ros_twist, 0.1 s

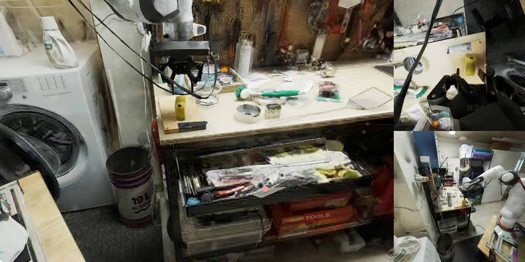R 599 4 108, 3 -1 -100, -75 66 -3, 60. Camera 154 -569 416, 56 63 -54, 75 -66 -1

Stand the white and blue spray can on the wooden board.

twist: {linear: {x: 0.043, y: 0.073, z: 0.032}, angular: {x: 0.54, y: -0.56, z: -0.07}}
gripper: {position: 0.067}
